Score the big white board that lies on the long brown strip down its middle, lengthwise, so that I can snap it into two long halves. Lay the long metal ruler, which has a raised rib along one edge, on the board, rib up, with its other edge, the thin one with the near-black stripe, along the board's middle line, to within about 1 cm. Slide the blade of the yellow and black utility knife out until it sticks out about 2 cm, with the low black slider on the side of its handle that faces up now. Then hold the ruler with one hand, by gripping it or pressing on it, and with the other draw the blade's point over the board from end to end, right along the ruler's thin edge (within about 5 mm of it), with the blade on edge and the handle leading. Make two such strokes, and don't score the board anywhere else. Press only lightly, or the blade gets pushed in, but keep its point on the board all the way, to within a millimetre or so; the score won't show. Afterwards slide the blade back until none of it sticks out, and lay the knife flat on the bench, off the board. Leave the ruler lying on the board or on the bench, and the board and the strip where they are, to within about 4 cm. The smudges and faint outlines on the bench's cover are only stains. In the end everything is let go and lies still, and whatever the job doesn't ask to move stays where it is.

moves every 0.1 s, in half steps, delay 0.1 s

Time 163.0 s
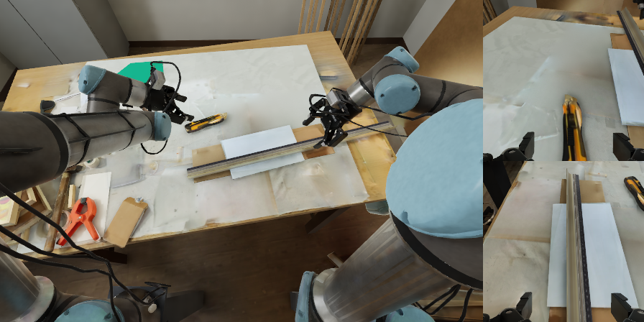C563 R547666357444582485475500597088 L448666388566571525537499407087

hold
hold
hold
hold
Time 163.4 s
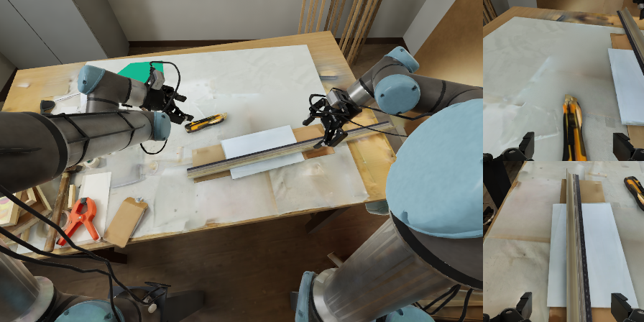C563 R547666357444582485475500597088 L448666388566571526537500407087

hold
hold
hold
hold
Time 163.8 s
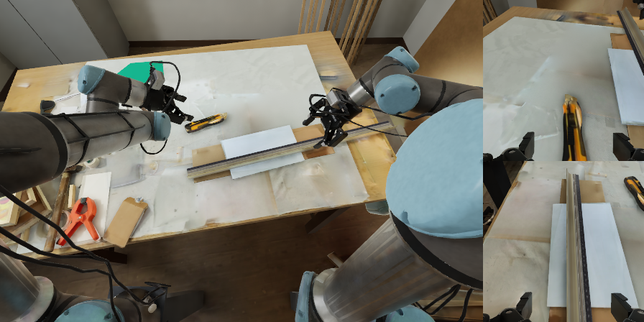C563 R547666357444582485475500597088 L448666388566571526537500407087

hold
hold
hold
hold
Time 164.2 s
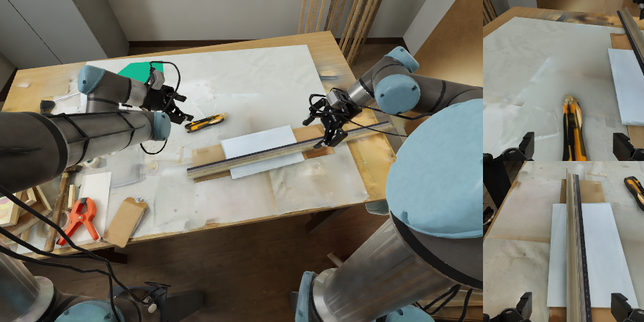C563 R547666357444582485475500597088 L448666388566571526537500407087

done
